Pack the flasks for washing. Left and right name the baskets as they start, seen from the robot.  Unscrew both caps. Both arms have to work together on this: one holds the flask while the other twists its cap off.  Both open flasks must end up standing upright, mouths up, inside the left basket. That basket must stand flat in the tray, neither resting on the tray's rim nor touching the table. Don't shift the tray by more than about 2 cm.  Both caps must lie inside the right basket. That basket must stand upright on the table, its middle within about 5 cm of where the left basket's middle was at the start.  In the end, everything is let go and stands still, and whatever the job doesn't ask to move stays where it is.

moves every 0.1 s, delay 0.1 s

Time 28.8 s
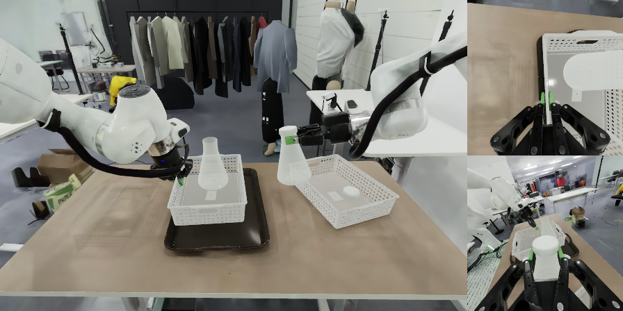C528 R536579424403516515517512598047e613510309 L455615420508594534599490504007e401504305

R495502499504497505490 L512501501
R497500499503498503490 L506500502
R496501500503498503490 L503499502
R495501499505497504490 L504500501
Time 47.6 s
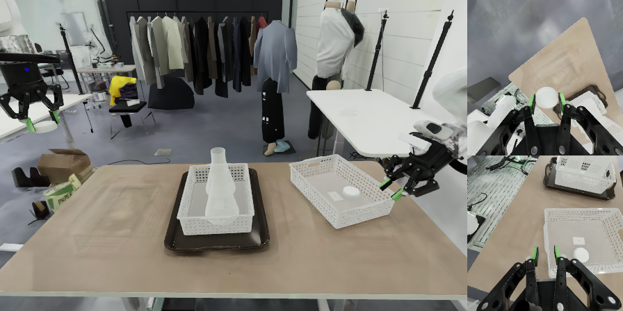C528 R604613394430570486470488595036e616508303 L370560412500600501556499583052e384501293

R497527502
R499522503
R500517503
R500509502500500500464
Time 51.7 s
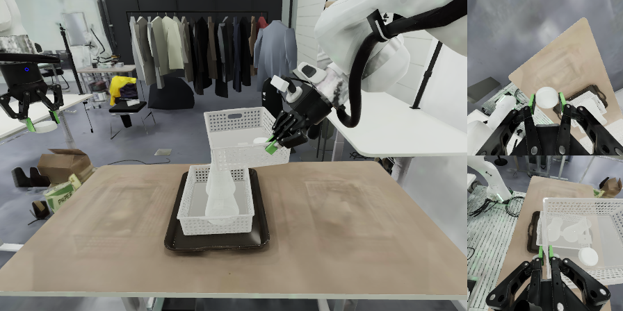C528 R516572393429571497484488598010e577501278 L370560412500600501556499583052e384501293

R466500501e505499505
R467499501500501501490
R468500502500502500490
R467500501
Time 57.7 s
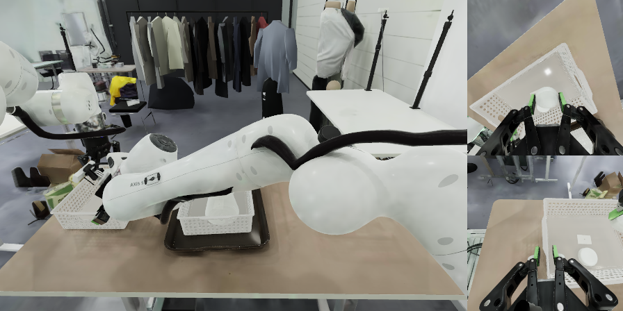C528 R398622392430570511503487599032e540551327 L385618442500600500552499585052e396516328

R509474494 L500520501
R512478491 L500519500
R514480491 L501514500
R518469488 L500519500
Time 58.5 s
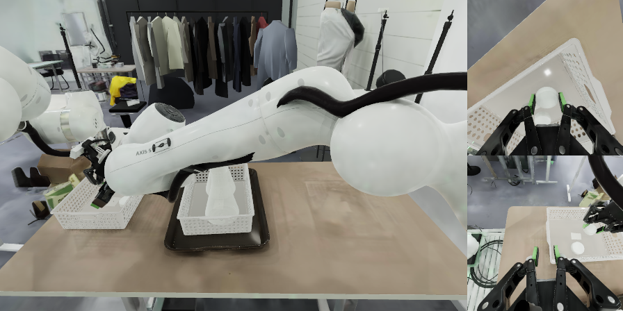C528 R407601386430570511503487599044e550533322 L385632442501600501553499585052e397519332

R519479487500500500538 L500511500
R516483488500500500529 L500505500
R517482488499500500520 L500501500
R523473484499500500511 L500502500
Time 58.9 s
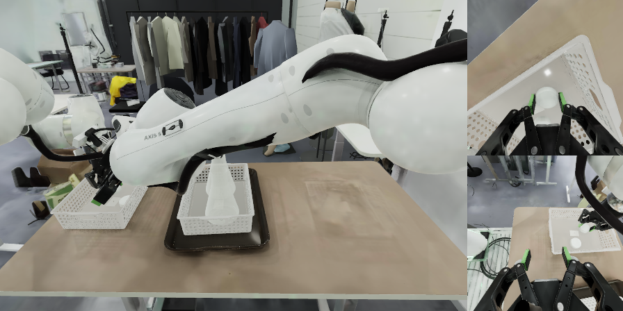C528 R414592382429570511504487599079e557524318 L385635443500600501553499585052e397520334

R519480487 L500503500
R516484488 L500502500500500500514
R518482488 L500501500500500500514
R524473485 L500500500500500500514
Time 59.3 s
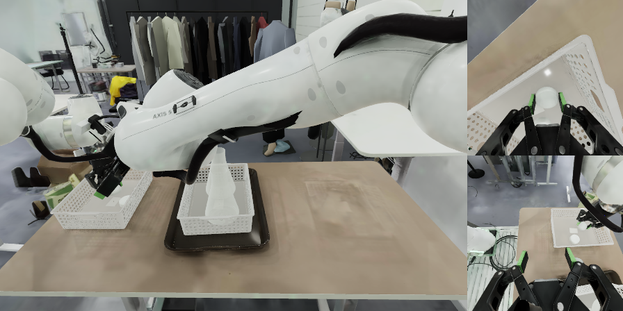C528 R421583377429570511504488599082e564516312 L385635443501600501553499585058e397520334

R518482486 L500500500500500500508
R514487489 L500498500
R514486491 L501497500
R513486492 L500482500
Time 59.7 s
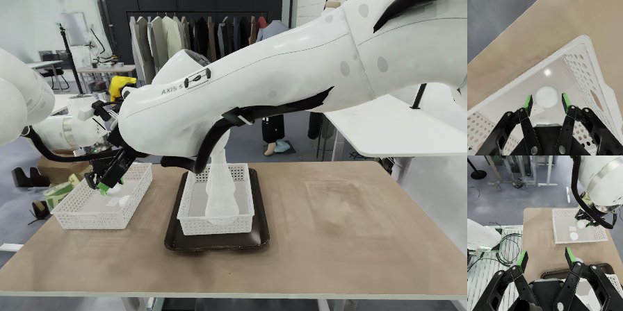C528 R428575373429570511504488599082e569510306 L385635443501600501553499585066e397519333

R507494493 L500469499
R501504498 L499460498499500501516
R501504501 L499463497499500501516
L500466499500500501513
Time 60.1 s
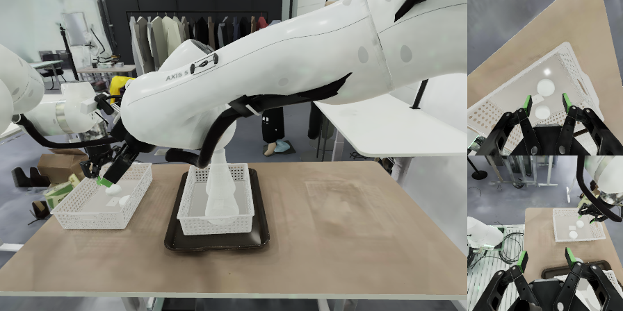C528 R429573372430570511503488599082e571509303 L385621443501600501553499585077e396516329

R500500498 L499476499500500501505
L499475498
L500475499
L500470499
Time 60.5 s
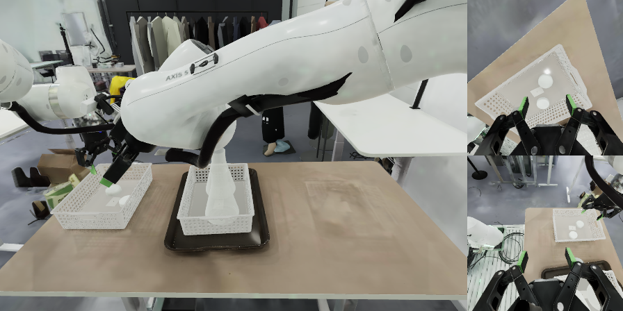C528 R429573372430570511503488599082e571509303 L385610443501600502553498585082e395514326

L499474498
L498487499
L499490500
L499489499
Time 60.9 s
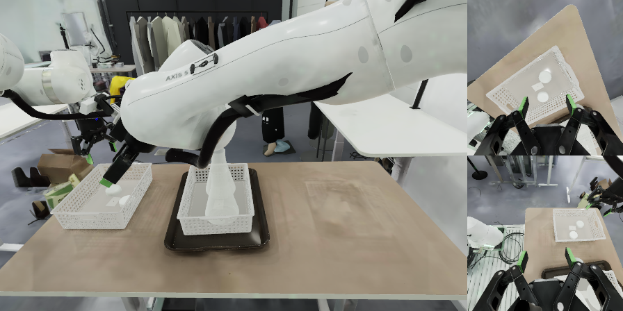C528 R429573372430570511503488599082e571509303 L385602443501600501553498585082e394513324

L499488499
L499490498
L499493499
L499493499
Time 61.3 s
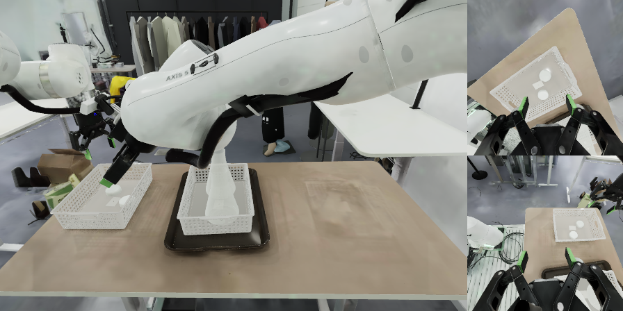C528 R429573372430570511503488599082e571508303 L385598443501600501553498585082e394512324

L499492499
L499492498
L499495498
L499498499
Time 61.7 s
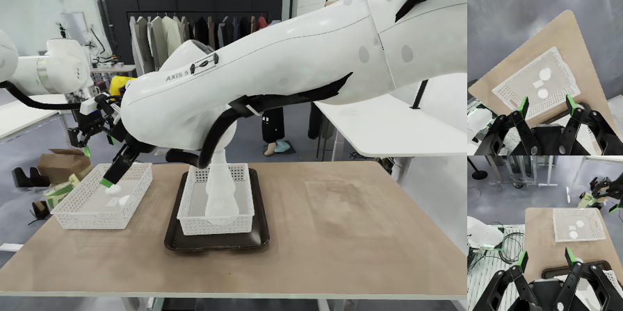C528 R429573372430570511503488599082e571508303 L385595443501600501553498585082e394512323

hold
hold
hold
hold
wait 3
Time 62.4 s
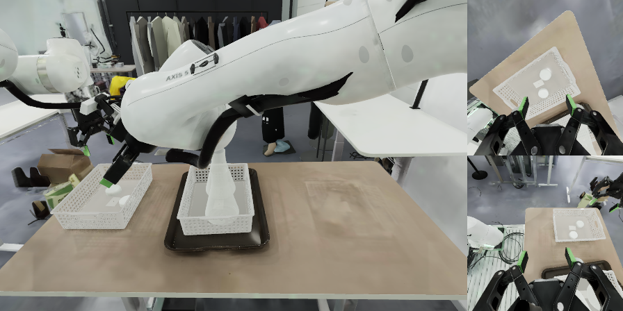C528 R429573372430570511503488599082e571508303 L385595443500600501553499585082e394512323

hold
hold
hold
hold
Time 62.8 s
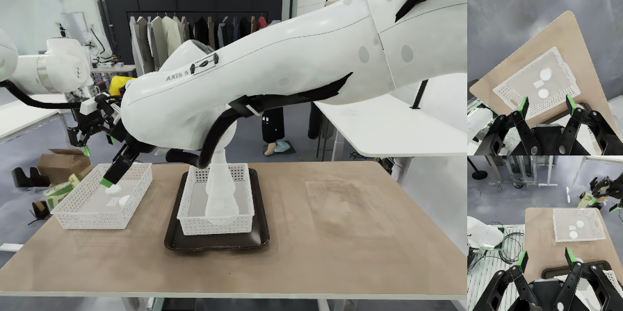C528 R429573372430570511503488599082e571508303 L385595443500600501553499585082e394512323

hold
hold
hold
hold
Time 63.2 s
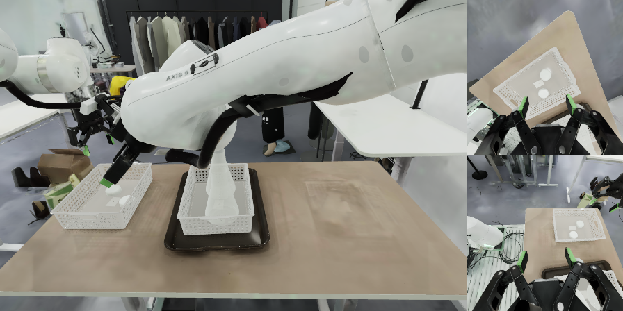C528 R429573372430570511503488599082e571508303 L385595443500600501553499585082e394512323

done
